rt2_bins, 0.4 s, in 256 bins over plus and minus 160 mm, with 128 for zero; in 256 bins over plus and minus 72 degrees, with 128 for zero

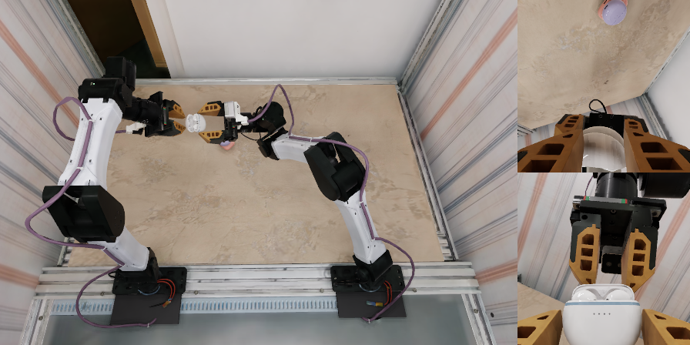R 357 148 259, -18 96 22, 91 8 40, 49. L 356 203 266, 29 -60 -75, 95 7 31, 22. Camera -174 0 939, 49 0 -87, -1 -100 0

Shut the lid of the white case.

0 128 128 128 128 128 128 233 128 127 126 128 129 127 196
